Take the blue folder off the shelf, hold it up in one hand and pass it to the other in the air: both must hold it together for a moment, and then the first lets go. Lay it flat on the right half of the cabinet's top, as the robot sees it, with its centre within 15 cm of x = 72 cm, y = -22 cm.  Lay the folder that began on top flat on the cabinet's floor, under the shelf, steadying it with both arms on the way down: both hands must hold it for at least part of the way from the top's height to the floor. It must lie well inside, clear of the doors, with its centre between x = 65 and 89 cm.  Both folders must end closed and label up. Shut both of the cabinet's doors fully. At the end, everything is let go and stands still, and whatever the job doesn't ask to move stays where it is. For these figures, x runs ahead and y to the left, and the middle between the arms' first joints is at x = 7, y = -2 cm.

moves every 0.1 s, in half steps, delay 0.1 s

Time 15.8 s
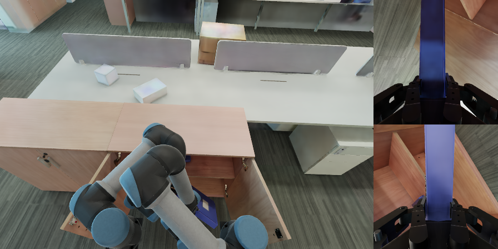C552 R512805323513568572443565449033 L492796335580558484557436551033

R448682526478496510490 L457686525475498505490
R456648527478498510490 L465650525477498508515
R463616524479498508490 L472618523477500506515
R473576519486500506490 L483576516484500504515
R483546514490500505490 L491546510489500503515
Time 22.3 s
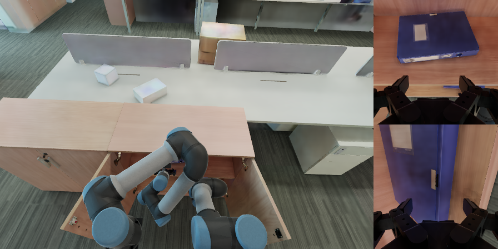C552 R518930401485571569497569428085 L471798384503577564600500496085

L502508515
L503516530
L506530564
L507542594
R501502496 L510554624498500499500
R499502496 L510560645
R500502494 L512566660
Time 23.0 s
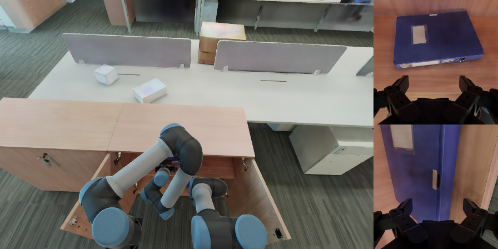C552 R518930402485571569497569428085 L471803394503577563600500496085

R499502496 L512566669498500499500
R499502496 L511568672
R501502496 L511568672498500499500
R501502496 L508568659
L508568647496500501500
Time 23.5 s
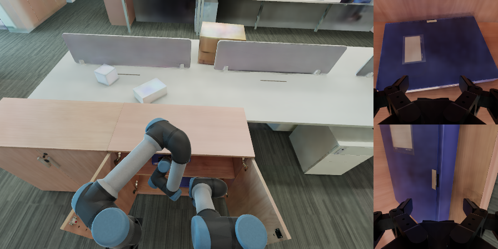C552 R518930401485571569497569428085 L473814419503578562600500496085

L505568614
L504566585
L502560555
L500554534
L501546519
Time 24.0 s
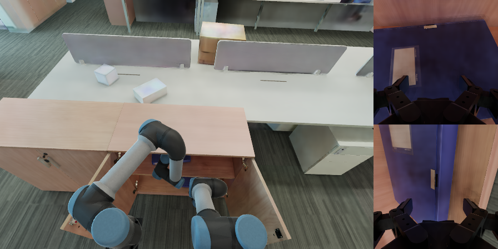C552 R518930401485571569497569428085 L474824435502579561600500496085

L499538510
L499530504
L499522502
L500514500
L500510500
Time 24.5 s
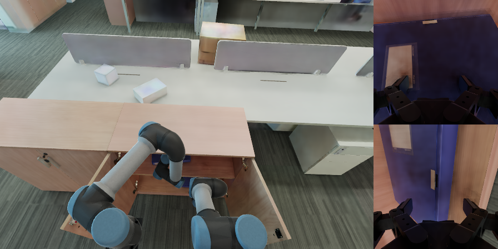C552 R518930401485571569497569428085 L474829437502579561600500496085

L501506498
L499506498
L499506498
L499506498
L499506498
L499506496
L499506496
L499506496
L499506496
L499506496
L499506496
L495506488
L492506479
L487506461
L480506442
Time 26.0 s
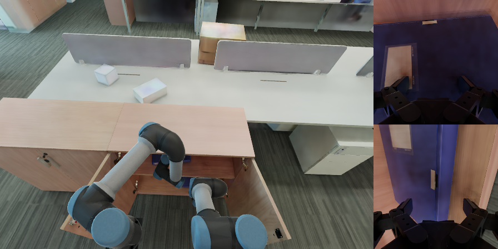C552 R518930401485571569497569428085 L473829436503579562600499496085

L475506424
L472506412
L468506405
L467508400
L466508398
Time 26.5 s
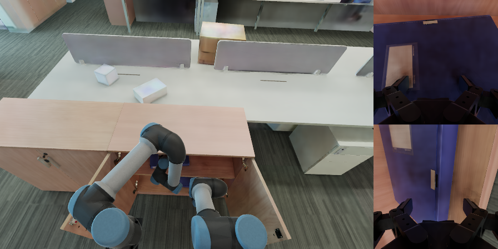C552 R518930401485571569497569428085 L470829426503579562600499497085

L466508398
L466506398
L466506398
L466506398
L466506398
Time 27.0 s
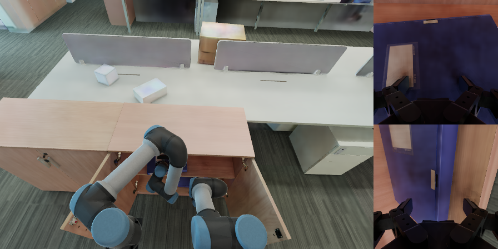C552 R518930401485571569497569428085 L465829413503579562600499497085

L467506400
L467506402
L471506416
L475504430
L482504451
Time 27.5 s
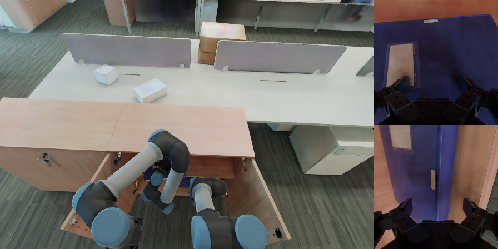C552 R518930401485571569497569428085 L461829400503579562600499497085

L489504467
L492498479
L496490486
L497476491
L498462493
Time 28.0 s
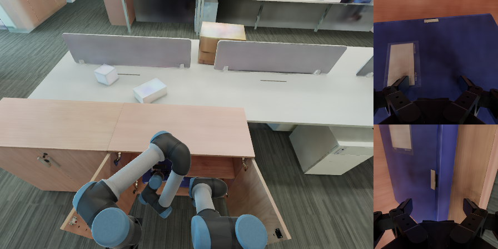C552 R518930401485571569497569428085 L459829395503579561600499497085

L499458496
L502456499
L502466499
L504476501
L504484501
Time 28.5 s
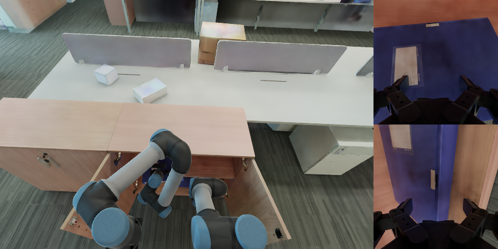C552 R518930401485571569497569428085 L459824395502579561600500497085

L506490502
L506492502
L506494502
L504494501
L504496501
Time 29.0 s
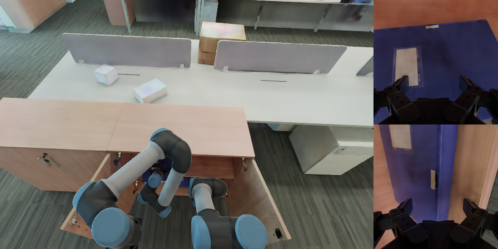C552 R518930401485571569497569428085 L459823395502579561600500496085

hold
hold
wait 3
R490492497504500499500 L492496500501502498500
R481484492509500498500 L486490498499504496500
R460462480517500499500 L473480494497510491500
